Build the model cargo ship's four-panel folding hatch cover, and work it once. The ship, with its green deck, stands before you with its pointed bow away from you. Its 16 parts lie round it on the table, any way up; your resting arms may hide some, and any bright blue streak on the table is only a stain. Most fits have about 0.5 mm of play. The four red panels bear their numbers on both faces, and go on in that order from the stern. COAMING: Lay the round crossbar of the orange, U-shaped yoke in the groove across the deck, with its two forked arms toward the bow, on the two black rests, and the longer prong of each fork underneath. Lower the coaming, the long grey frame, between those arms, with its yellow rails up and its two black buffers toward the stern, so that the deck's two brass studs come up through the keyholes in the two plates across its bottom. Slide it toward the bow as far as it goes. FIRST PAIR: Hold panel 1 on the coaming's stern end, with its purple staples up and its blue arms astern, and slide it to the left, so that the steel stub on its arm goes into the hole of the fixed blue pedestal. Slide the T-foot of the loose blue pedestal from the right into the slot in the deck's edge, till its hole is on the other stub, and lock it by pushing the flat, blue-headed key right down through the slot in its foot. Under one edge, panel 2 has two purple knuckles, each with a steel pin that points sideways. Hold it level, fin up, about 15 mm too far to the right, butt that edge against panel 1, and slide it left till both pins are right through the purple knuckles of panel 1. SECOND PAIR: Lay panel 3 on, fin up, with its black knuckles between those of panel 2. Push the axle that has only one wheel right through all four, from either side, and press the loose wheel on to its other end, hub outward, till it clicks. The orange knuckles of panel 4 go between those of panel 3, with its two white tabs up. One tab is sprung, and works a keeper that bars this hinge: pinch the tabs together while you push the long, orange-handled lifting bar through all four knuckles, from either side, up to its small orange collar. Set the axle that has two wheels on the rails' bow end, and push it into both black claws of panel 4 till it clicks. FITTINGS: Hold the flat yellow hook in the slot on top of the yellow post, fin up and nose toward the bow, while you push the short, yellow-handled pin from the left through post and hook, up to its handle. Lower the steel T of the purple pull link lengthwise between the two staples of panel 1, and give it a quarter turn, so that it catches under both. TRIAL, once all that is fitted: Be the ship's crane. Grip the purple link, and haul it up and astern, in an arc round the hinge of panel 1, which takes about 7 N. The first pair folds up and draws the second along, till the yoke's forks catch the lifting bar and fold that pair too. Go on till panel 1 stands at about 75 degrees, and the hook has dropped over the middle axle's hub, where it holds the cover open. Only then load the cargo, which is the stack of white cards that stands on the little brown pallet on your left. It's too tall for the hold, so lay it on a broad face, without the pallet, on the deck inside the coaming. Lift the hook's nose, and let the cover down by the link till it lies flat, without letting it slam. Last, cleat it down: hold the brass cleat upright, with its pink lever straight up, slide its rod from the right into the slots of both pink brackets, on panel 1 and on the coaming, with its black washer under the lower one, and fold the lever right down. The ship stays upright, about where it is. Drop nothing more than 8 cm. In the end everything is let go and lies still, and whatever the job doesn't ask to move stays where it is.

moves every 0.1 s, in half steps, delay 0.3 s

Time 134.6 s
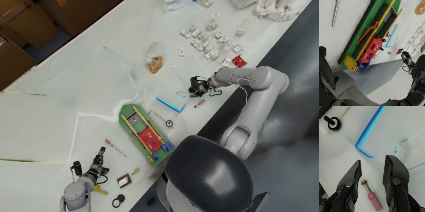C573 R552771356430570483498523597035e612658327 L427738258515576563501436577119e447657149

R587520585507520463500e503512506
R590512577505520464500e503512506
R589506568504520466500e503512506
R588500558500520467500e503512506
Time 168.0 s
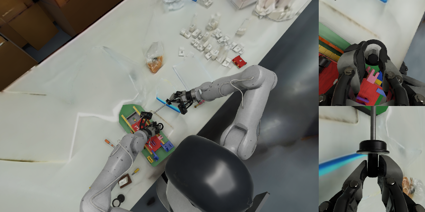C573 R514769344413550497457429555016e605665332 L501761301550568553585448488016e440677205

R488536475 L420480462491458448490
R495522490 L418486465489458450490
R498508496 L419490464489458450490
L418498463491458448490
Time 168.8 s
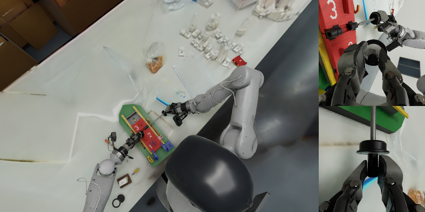C573 R509778330414550495456430556016e598673337 L467752287551537577518407533016e434688171

L444524473493472466490
L462518482496482478490
L471512487497488486490
L486504495498494493490e504512490
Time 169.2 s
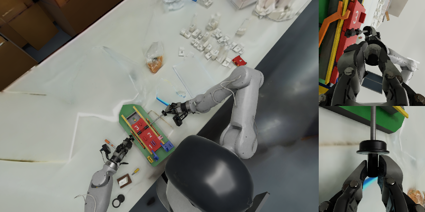C573 R509778330414550496456430556016e598673337 L452756281540528587479410538016e436693162

L492500500e502510491
L496498502
L494498500
L494498500
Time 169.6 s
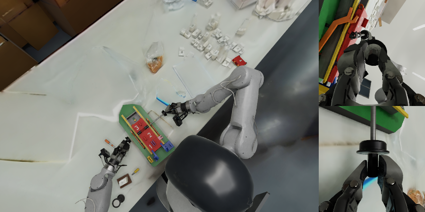C573 R509778330414550496456430556016e598673337 L448759278537526589468413539016e437695160

L494498500
L494498500
L494498500
hold
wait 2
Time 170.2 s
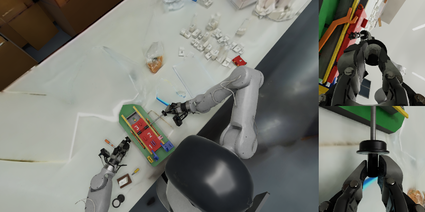C573 R509778330414550496456430556016e598673337 L447759279536526589468413538016e437695160

hold
R497500497
R496500496
R493500493
R493502493500500497490
R494502495
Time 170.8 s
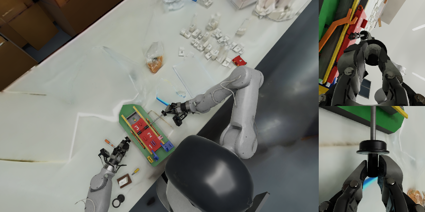C573 R508778330414550496456429556016e597673337 L447759279536526589468413538016e437695160

R497502494
R498502496
R498502496
R498502496
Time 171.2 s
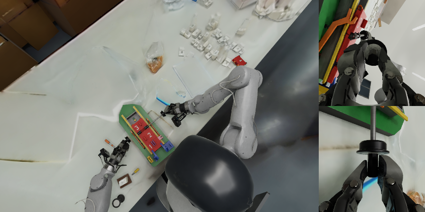C573 R507778329414551496456429555016e596673337 L447759279536526589468413538016e437695160

R498502496
R497502497
R497502497
R494502495
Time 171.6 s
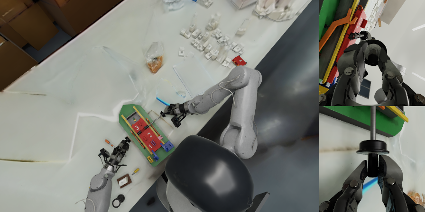C573 R506778328414551496456430555016e595673337 L447759279536526589468413538016e437695160

R493502493
R491502492
R495502493
R495500493
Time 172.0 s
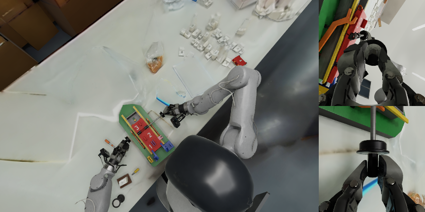C573 R505778327414551496456430555016e595673337 L447759279536526589468413538016e437695160

R493502493
R491502492
R495502493
R495500493
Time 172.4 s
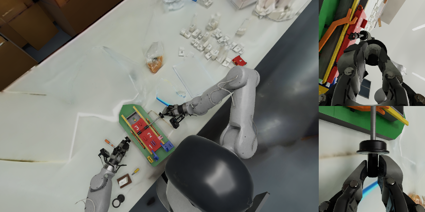C573 R504778326414551496456430556016e593673337 L447759279536526589468413538016e437695160

R493502493
R491502492
R491502492
R491500492
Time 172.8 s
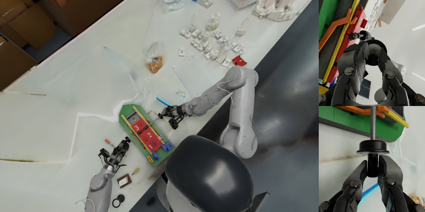C573 R502778325414551496456430556016e592674338 L447759279536526589468413538016e437695160

R491500492
R495500493
R495502493
R493502493
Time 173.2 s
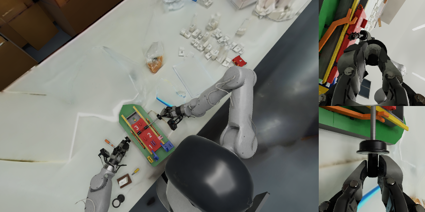C573 R500778324414551496456430556016e590674338 L447759279536526589468413538016e437695160

R490502491
R495500493
R495500493
R493502493
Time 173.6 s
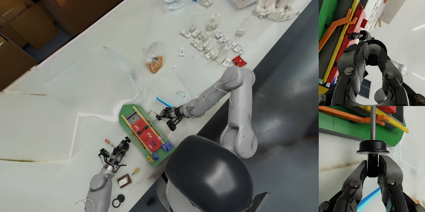C573 R499778322414551496456430556016e589674338 L447759279536526589468413538016e437695160

R490502491
R494502495
R494500495
R493500493
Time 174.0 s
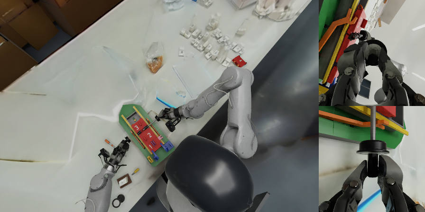C573 R497778321414551496456430556016e588675338 L447759279536526589468413538016e437695160

R492500490
R492502490
R492502490
R490502491
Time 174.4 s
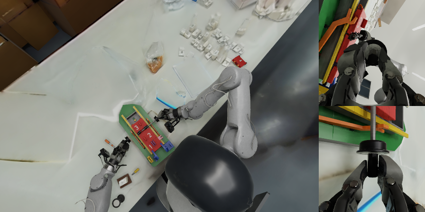C573 R496778320414551496456430556016e586675338 L447759279536526589468413538016e437695160

R494502495
R494500495
R493502493
R491500492
